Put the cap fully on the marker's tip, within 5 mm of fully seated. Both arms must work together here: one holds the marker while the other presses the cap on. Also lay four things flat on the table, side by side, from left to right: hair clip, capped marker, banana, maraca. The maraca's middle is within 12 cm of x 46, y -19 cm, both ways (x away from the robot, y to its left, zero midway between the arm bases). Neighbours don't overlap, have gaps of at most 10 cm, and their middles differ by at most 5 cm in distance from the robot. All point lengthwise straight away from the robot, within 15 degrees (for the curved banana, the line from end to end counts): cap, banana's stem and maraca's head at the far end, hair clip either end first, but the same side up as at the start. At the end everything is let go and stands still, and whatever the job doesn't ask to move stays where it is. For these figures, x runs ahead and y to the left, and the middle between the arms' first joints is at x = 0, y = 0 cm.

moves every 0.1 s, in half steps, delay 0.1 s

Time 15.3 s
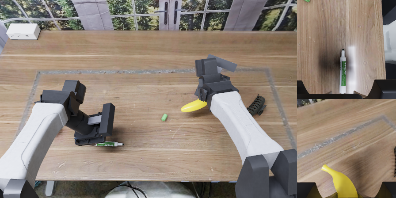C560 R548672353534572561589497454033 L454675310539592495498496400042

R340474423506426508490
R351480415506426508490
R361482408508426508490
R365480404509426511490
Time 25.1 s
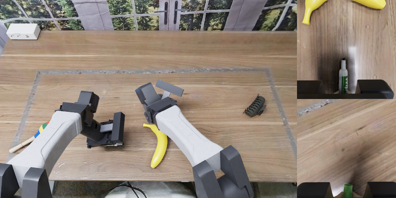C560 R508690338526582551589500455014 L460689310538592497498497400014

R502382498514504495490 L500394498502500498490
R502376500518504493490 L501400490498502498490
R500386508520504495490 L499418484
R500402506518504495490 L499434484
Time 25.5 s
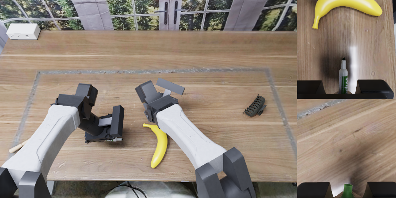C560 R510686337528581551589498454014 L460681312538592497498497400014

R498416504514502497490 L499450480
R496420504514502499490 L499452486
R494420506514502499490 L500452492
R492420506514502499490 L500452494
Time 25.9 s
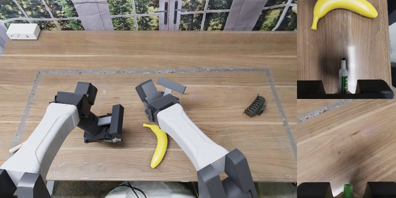C560 R511684337529581551589497454014 L460680311538592494498494400014

R492426508514502501490 L502454498506500498490
R494444506512502501490 L502460500506500498490
R498474500506502500490 L502472504506500498490
R504504498 L502490502
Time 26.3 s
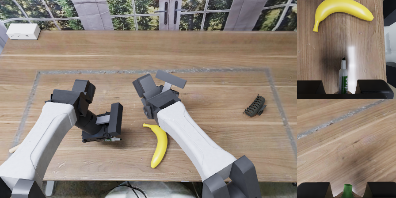C560 R509673338529577557589501454014 L460674310538592496498496400014

R504522496 L502504498
R502522496 L502508498
R502522498 L502508498
R500522498 L502508498
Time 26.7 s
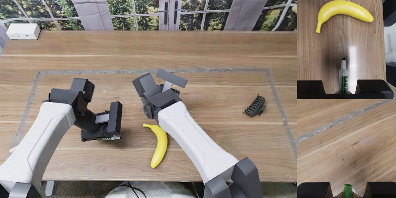C560 R509672338529576558588501453014 L460673310538592497498497400014

R500520498 L502508498
R502520498 L500508498
R500520498 L500508498
R500520498 L502508498
R502520498 L500506498
R500516498 L500506498
R500510498 L500506498
R500506500 L502506498
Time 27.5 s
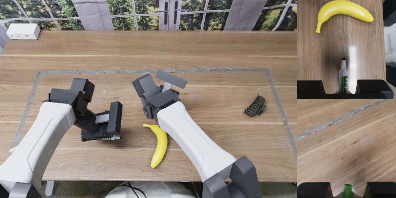C560 R509673338530577557588500453014 L460673310538592497498497400014

L500506498
L500506498
L500506500
L500504502
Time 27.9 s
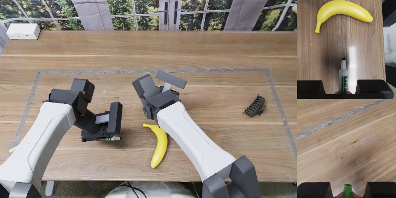C560 R509674338530577556588500453014 L460673310538592496498497400014

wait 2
R494476504504488504490 L498470494504492500490
R490454505506476508490 L495438486510484501490
R482456507506446508490 L489402455508464500490
R473446512507420512490 L482368433510444503490
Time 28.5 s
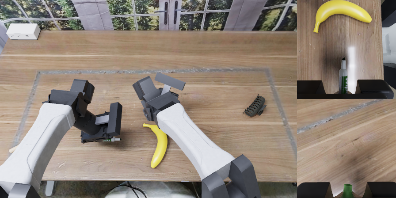C560 R509678336527579555591498458014 L460672308538592496501496400014

R471434522517398511490 L479354411510426501490
R464426534529384510490 L474362392504416500490
R460424534544376505490 L480406395498416498490
R458424532556372501490 L487446407494420498490
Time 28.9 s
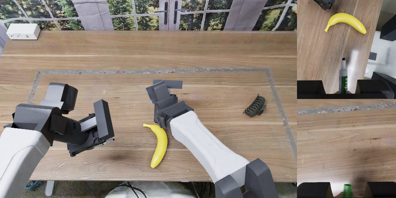C560 R510680333500581558600500500014 L459651296539591514531502405014

R458416528568372496490 L507518446492438498490
R460404530579376493490 L525568489494454500490
R462388526593382491490 L534586528498470502490
R463378520601386490490 L537580552504478502490
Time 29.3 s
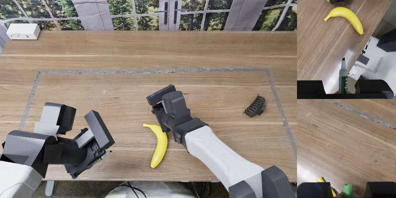C560 R510683330465571561583494555014 L461654285536592516554494416014

R468370506609394488490 L534546564508484502490
R468364500615398487490 L531522560510486503490
R471358484621406485490 L521502547512490503490
R471354474627410485490 L516488541512490503490
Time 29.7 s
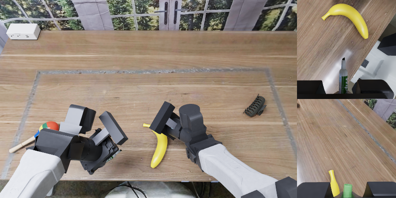C560 R510680327437551559547465581014 L466664289534593515558492419014

R474356456631416486490 L508482539512492503490
R475358444635422486490 L504482534512492503490
R478362427637428488490 L502484530512492503490
R479364415639432488490 L502486526510494503490
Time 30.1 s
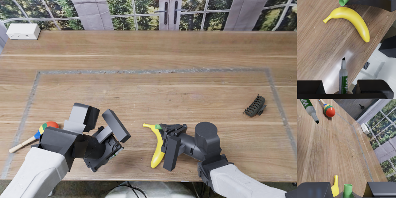C560 R509674319418530549513426566014 L468664291534592517559493419014

R456388429621442493490 L500486526510494503490
R435412446603452494490 L501486524510494503490
R405430482578468499490 L501488522508494502490
R384460499552478499490 L501492516506496502490
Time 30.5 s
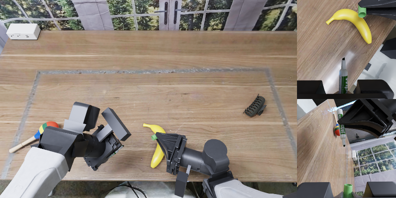C560 R504666311407513535496404526014 L468663293533592519560495420014

R403478514532490502490 L501496510
R434470532528500504490
R474464537526508506490
R490466533522508505490
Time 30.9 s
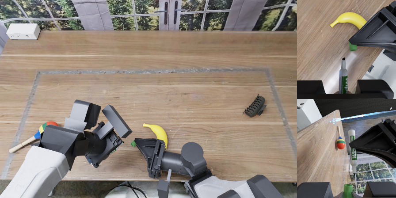C560 R489669308404511525493402516014 L468662295532592522561498421014

R496464526520508505490
R495460524518506505490
R495460522518504505490
R495462520516504503490
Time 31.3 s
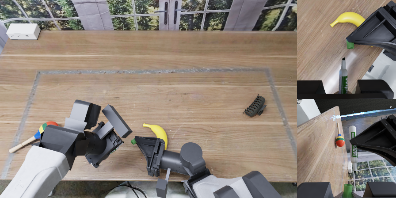C560 R490669310404510527493401514014 L468662295532592522561498421014

R495464520514504503490
R495464520514504503490
R495468518512504503490
R495474510510502503490
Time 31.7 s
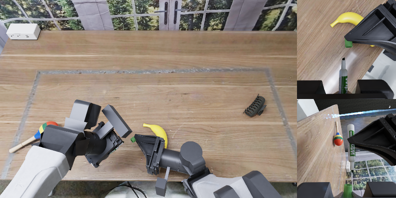C560 R489667311405509529494401511014 L468662295532592522561498421014

R498482504506500502490
R498486500
R496488500
R498490498
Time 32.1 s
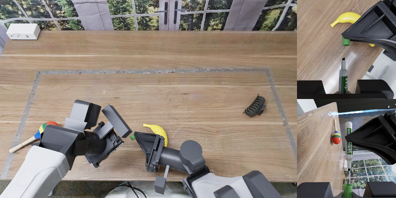C560 R489666312405508530495401509014 L468662295532592522561498421014

R498492498
R498492498
R500494498
R500494498
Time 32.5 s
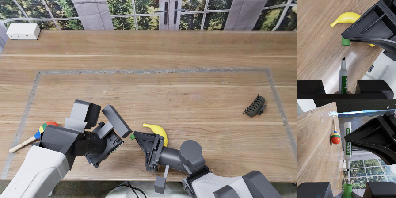C560 R489665312405507530495400508014 L468662295532592522561498421014

R500494498
R500496498
R500496498
hold
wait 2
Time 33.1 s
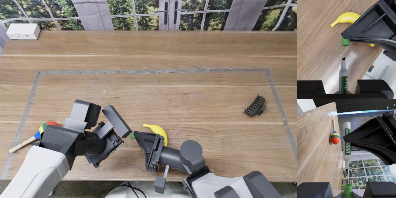C560 R489665313405507530495400508014 L468662295532592522561498421014

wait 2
L502498498
L506498500498500500490
L514496503496498502490
L518494503494496504490
L520494501494492506490
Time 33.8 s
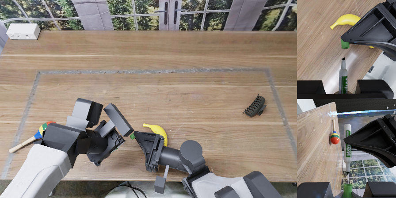C560 R489665313405507530495400508014 L469661296532592522560498420014

L514494499494490508490
L508498498494488508490
L506500500494490508490
L508500504496492504490
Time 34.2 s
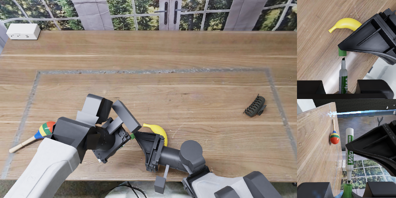C560 R489665313405507530495400507014 L473660297530593521561498421014

L512500505498494502490
L510500503
R500504500 L508500502
L506500500
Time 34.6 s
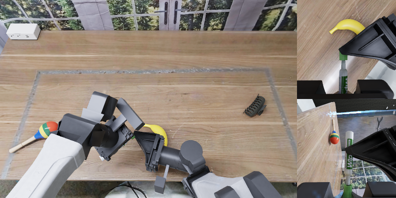C560 R489664313405506530496400507014 L475660298529594520563498422014

hold
R500504500
hold
hold
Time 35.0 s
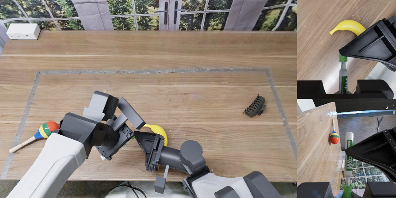C560 R489664313405506530496400507013 L475660299529594520563498423014

hold
hold
hold
hold
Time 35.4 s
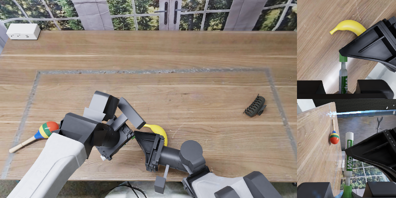C560 R489664313405506530496400507013 L475660299528594521564498423014

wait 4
L506500502
L510500509
R496502496 L519500517
R494502494500496498490 L527498524502500496490
R474500464500482500490 L547482545517504487490
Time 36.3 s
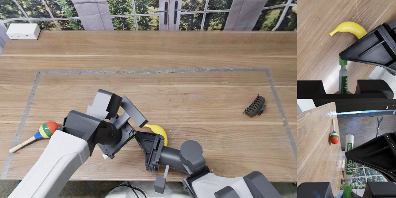C560 R489664313405507530495400507013 L477661300528594520564497423014

R452498435500466500490 L564468566529508476490
R434494402502448502490 L591444591546514463490
R415492371502432504490 L617422617559518451490
R410492359502426504490 L629412626565520448490
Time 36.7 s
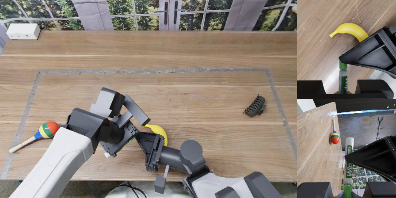C560 R489665313405507530495400508013 L478661301528594520564497423014

R407492346502420504490 L638402636571522444490
R409492350502422504490 L634402634571522444490
R409492350502424504490 L634402634571522444490
R418492367502432504490 L621414623563520450490
R425494383502440504490 L610426613557518455490
R450496427502462502490 L572454576538512470490
R478498471502484500490 L534480540519504485490
R496500494502498500490 L509492513506502496490
R517502519500512500490 L487504487494498506490
R515502517500510500490 L489504487494498504490
R511502515502508500490 L489504489494498504490
R507500512502508498490 L489504489494498504490
R509500513502508498490 L489502489496498504490
R509500513502508500490 L489504489496498504490
R509502513500508500490 L489504489496498504490
R509502513500508500490 L489504489496498504490
R507502510502508500490 L491504489496498504490
R507500510502508500490 L491504489496500504490
R507502510500506500490 L491502489
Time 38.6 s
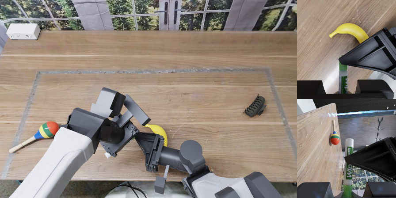C560 R489665312405507529495400508013 L478661301528594520564497423014

R507500510500506500490 L492502492
R507500510500506500490 L492502492
R507500510502506500490 L494502492
R508500508 L494502492
R508500508 L494502492
R508502508 L494502492
R508500508 L494502492
R508500508 L494502492
R508500508 L494502492
R506502508 L496502492
R506502506 L497502490
R506500506 L497502490
R506502506 L497502490
R506502506 L497502490
R506502506 L497502490
R506502506 L497502490
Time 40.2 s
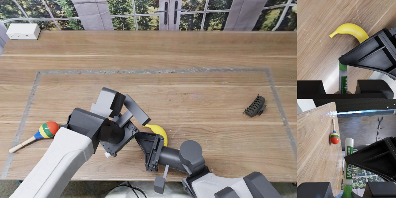C560 R489665312405507530495400508013 L478661301527594520564498423014

R506502506 L497502490
R506502506 L497502490
R506502504 L495502490
R506502504 L495502490
R506502504500502500539 L497502490
R506502504500502500539 L497502490
R504502504500502500534 L496502492
R477506475496484500512 L509496525510500497490
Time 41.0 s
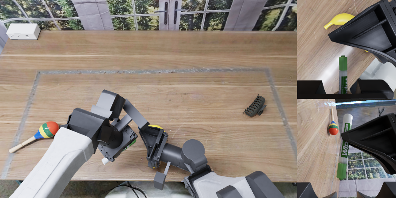C560 R494664318409506541496400507047 L476662295524596511564493424014

R460508458496474500500 L518494543520500493490
R460508458496472500500 L517494547521500491490
R464508460496474500500 L517494547521500491490
R474508468496478500500 L517492547521500491490
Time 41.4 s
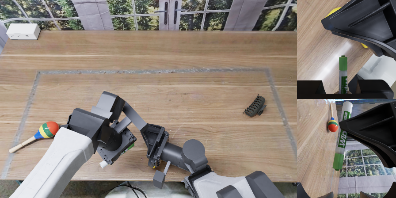C560 R493664318409506542496400506052 L475662293523597509564492424014

R486506467496482500500 L518494543518500493490
R496504468496486500500 L514494537516500495490
R515496455498490500500 L510494531514500495490
R531484442498494500500 L507496522510500497490
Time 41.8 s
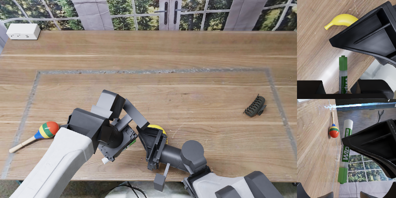C560 R492665315407507536495400508052 L477662297525596514564494424014

R552472465490506503500 L507504518504486498490
R562454498485516509500 L507512514500474502490
R578456565465536516500 L515530523500442502490
R590478607441552519500 L524546533498414502490
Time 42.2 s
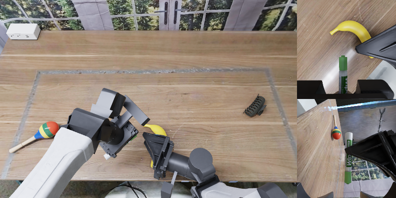C560 R498664310408509539496401514052 L477661300525595520569497428014

R602516634419566521500 L537566544502392498490
R616536647406578525500 L545574549504378496490
R633556632402586530510 L543578551510388493490
R646578615398592534509 L537580548513400491490
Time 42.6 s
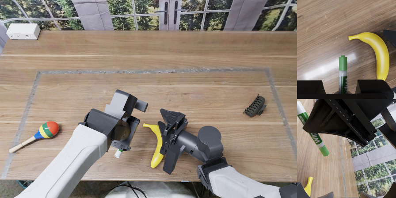C560 R511663329422516561515411543054 L481670308512595530594499466014

R655588593400596538513 L526582536511428491490
R662586576401600542506 L515586519506452494490
R665566556413604547509 L510578505502474498490
R668550544421608547500 L510566501500486498490
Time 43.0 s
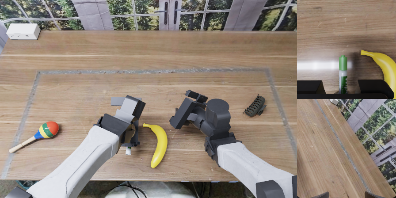C560 R531670346450535579554441560070 L483680314503592538600497499014

R669542524429612548500 L512548501500492498490
R670536510435616548500 L512536499
R673532490441618549500 L510530495
R674526476447622547500 L509528490494496502490
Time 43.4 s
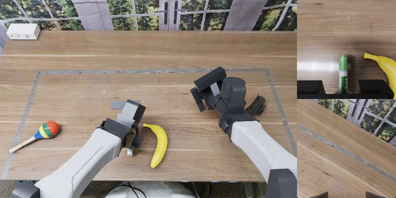C560 R554671354484552584590472534073 L483684315502591541600496503014

R673520460455626543500 L507528486492498502490
R671514448462628540500 L507528484492498502490
R662512433470626534500 L507526486492498502490
R657510427476624531500 L507522486494498502490
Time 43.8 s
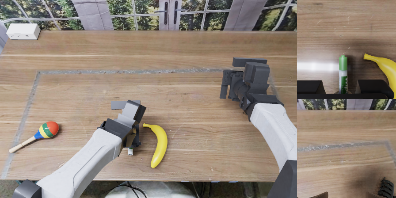C560 R575670355515565574599492487073 L483685316502591541600496503014

R624510429483602523500 L503514490
R594510437487580515500 L498506494
R551510451489550509500 L496502498
R526506469492530506500 L496502498
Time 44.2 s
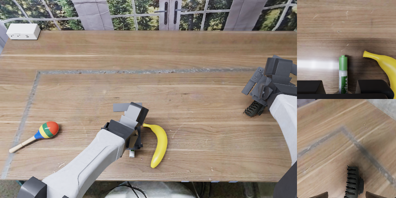C560 R596669349542574552577500437073 L484688314502592539600496504014

R511502483496516504500 L496502498
R511498491498510502500 L496502498
R508496494498508502500
R510496495498506500500
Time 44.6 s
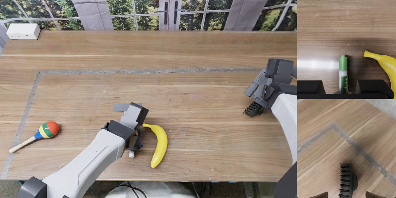C560 R598670347545576547572500431073 L484688314501592539600497504014

R508496496
R506500496
hold
hold
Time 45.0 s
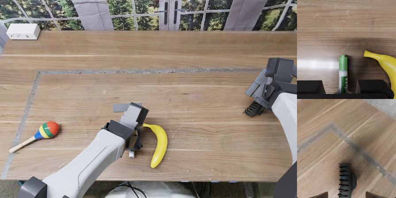C560 R598670346546576546571500430073 L484688314501592539600497504014

hold
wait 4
L498498500500500500528
L498500500500500500528
L500498500500500500526
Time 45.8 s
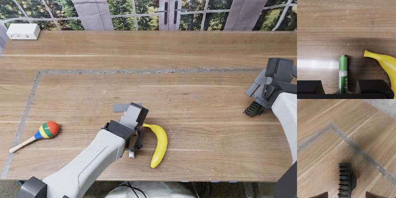C560 R598670346546576546571499430073 L484688314501592539600497504026

L500498500500500500505
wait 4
L502480502
L502460504504500498500
L502422504506500496500
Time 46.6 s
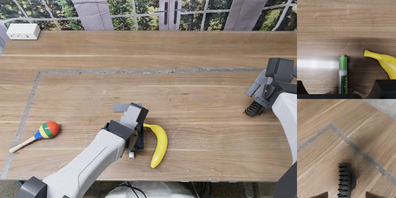C560 R598670346546576546571499430073 L484688314501592538600497504043

L504384508510500495500
L493356514510504495500
L481342517510510497500
L433376518498524500500
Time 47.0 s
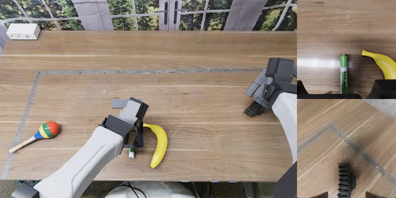C560 R598670346546576546571499430073 L484678314501592539600497504043

L387420513484538505500
L345464505474552506500
L334488500470564504500
L340498497474576498500
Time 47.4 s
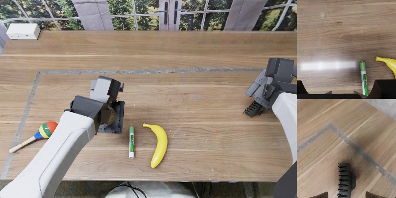C560 R598670346546576546571499430073 L465666320503594535600500493043

L350504497481584491500
L354502493491586485500
L354496495503586482500
L356492494515586479500
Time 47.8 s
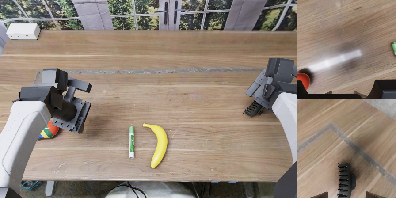C560 R598670346546576546571499430073 L436668319513596523593496464043

L356492494525584479500
L358494492537582480500
L358494490545580483500
L366496488555574487500
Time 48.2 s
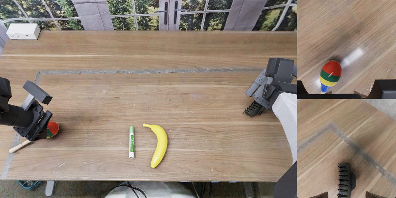C560 R598670346546576546571499430073 L408668315529592525577493437043

L372494489563570492500
L410492495556558495500
L442492503548548497500
L481488515536534498500
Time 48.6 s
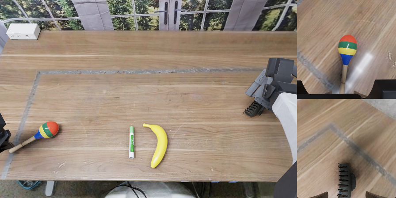C560 R598670346546576546571499430073 L384670307540584537560507420043

L507482524526526498500
L515480523518516497500
L511484517512510497500
L509486515508508496500
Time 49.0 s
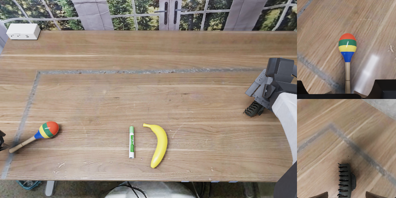C560 R598670347546576546571500430073 L382670308544580541551515416043

L509486513508506496500
L505488510506504498500
L506494508
L504496504
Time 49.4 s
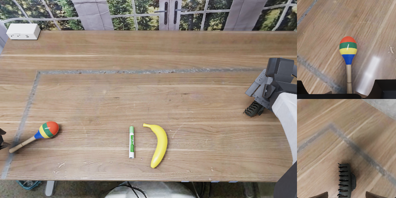C560 R598670347546576546571500430073 L383669309546578542550517415043

L502498504
hold
hold
hold
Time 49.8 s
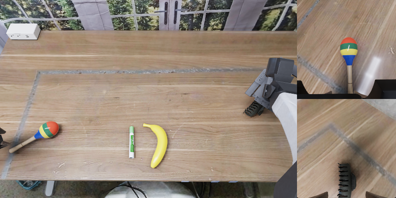C560 R598670347546576546571500430073 L383668309546578543549518415043

hold
hold
hold
hold
